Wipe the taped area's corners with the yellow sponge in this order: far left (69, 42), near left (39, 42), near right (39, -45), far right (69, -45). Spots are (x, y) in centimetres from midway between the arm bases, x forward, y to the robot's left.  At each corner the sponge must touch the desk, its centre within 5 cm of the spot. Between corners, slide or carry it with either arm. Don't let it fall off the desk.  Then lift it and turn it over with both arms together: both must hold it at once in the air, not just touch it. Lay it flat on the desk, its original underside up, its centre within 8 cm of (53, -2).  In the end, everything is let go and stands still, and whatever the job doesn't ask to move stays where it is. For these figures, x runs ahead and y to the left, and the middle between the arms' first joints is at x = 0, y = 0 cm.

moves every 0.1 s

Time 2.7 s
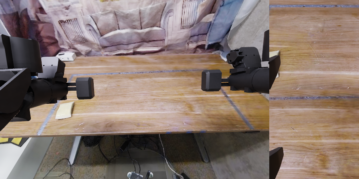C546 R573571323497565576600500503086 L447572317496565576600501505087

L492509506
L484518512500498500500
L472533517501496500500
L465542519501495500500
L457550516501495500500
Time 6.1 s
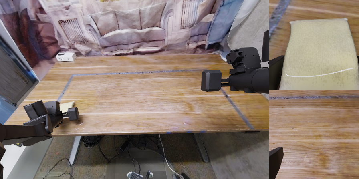C546 R573572323497565576600500503086 L403635331481562577597502522070

L499499512500499500488
L499498525501499500488
L499498543501500500494
L500500554500500500488
L500498563500500500488
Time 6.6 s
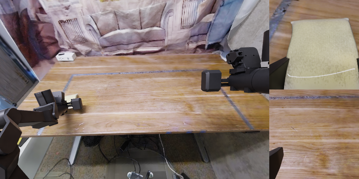C546 R573572323497565576600500503086 L403635350481561577597502522060

L499499565500499499494
L499498567501500500488
L499500567500500500494
L500500563500500500494
L498500559500499500494
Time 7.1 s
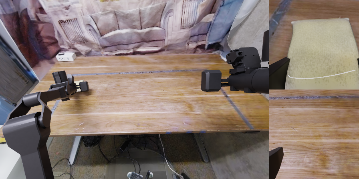C546 R573572323497565576600500503086 L402635383481561577597502523059

L499501547500499499504
L500500536
L499503517
L500502505
L500505498
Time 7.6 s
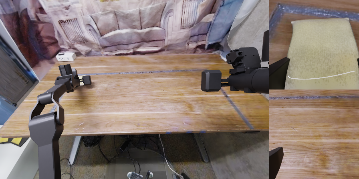C546 R573572323497565576600500503086 L402635395481561577597501523059

L500503499
hold
hold
L500502486
L501501472
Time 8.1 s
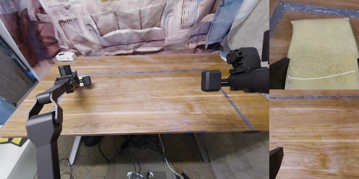C546 R573572323497565576600500503086 L402635391481561577597501524059

L502502453
L501504441
L502505432
L503504430
L503503428
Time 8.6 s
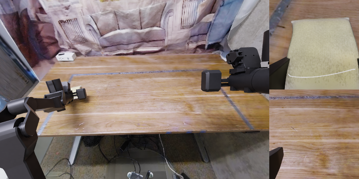C546 R573572323497565576600500503086 L403635361480561577597501524059

L503504429499500501500
L502505429
L503506430
L503506437
L503506444
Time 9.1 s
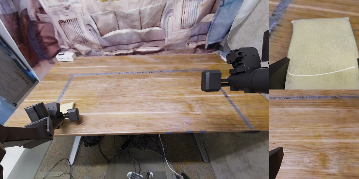C546 R573572323497565576600500503086 L404635330480560577597502524059

L508504465
L513503483499501500500
L529501505499502499500
L541500516499502499500
L554499526500503499500
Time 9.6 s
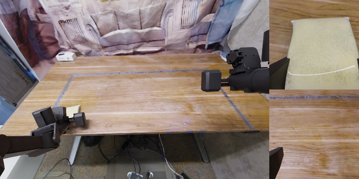C546 R573572323497565576600500503086 L417635326482561577598502522059

L560499530500504499500
L563499531500504499500
L563500531500503499500
L563500532500503500500
L564499532500503500500
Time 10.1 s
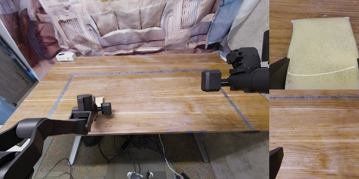C546 R573572323497565576600500503086 L448635342487561578599502516059

L563499532500503499500
L564499532500503499500
L564498532500504499500
L564499532500504500500
L563498532500503500500
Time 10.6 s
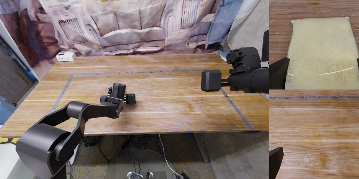C546 R573572323497565576600500503086 L479635359492561579600501510059

L563498531500503500500
L560496530500503499500
L557497529500503499500
L545498523500503500500
L534498517
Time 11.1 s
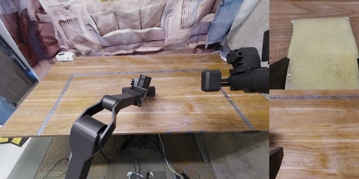C546 R573572323497565576600500503086 L506635372496561579600500504059

R493505510 L517499509500501500527
R487510520 L505500503499500500527
R476517533500499500500 L499490493499501500517
R470521539 L498476487500503500500
R462526542500498501500 L490466481501504500500
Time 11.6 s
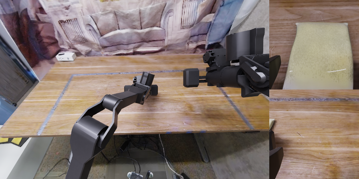C546 R563579337497565576600500505086 L508629370498562579600501502086

R458531542 L481462479500504500500
R453534538500498500500 L462465480
R452535535 L450469483
R449538529501498501500 L440477482500498500500
R448539525 L438480480
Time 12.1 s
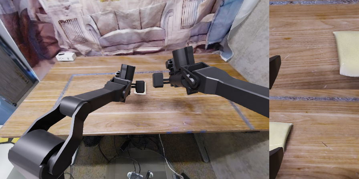C546 R539598353494565576600500508086 L486613361499562578600500501086

R447542518501498501500 L438482475500498501500
R448543514 L439484471
R451542510502499500500 L443487467500499501500
R453538506502498500500 L448490465501498500500
R465531502 L460492470
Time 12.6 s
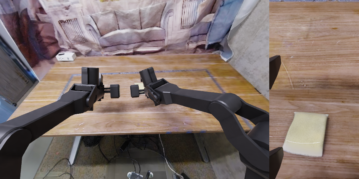C546 R514618358492563577599499511086 L458606346496562578600501504086

R472523501501499501500 L470496476
R487513501 L486497488
R495503500 L496499496
L501498500
hold
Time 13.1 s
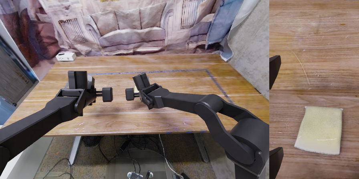C546 R510623358491562578599500511086 L453606341497562579600501504086

hold
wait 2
R499506509500502500500
R498514517500503500500
R497518525500504500500
R498522529500505500500
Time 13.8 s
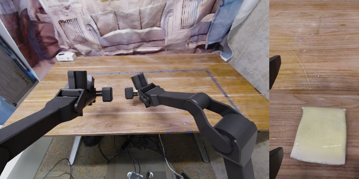C546 R509629365494562578600500507086 L453605341497561579600501504086

R497519526500503500500
R497515520
R499511513
R499507509
R499503505
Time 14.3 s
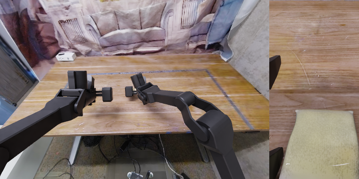C546 R508635373496563578600500505086 L453605341497561579600501504086

R499501502
hold
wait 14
R500500500500501500494
R501499500501501501494
R500500499500500501488
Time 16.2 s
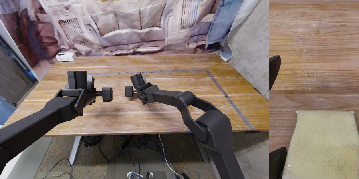C546 R508635373496562578600500505075 L452605341497561579600501504086

R501501499500500500488
R513501495500501500488
R526502490500502500488
R545503483500503500488
R556504477500504499488
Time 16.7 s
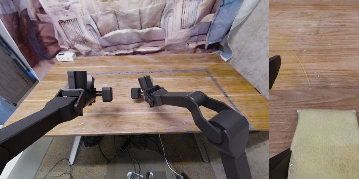C546 R520635368498562578600500502061 L452605341497561579600501504086

R564506474500504499488
R566505473500504500494
R568504472500504500494
R568504471499504500494
R568505471499505499504
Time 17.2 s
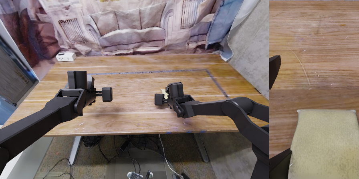C546 R553635355504562578600501495061 L452605341497561579600501504086

R568504471499505499500
R568504470500504499500
R567504471499504499500
R566503471499504499500
R568504471499505499500
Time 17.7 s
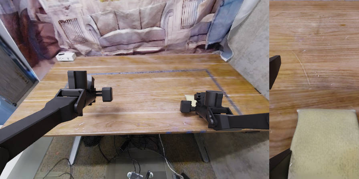C546 R587635342510562578599500487061 L452605341497561579600501504086

R567504470499504500500
R566505471499504500500
R560504473499504500500
R554504475499503499500
R537503487
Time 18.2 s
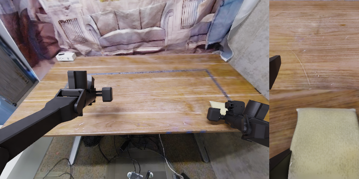C546 R616636331515562577598500481061 L452605341497561579600501504086

R523503498500502500500
R508502522
R502499540
R498497558
R496498566
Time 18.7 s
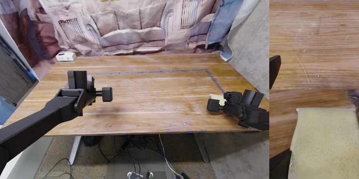C546 R620635348516562577598499480061 L452605341497561579600501504086

R496498570
R497498570
R497498571
R498499571501500501500
R498500568
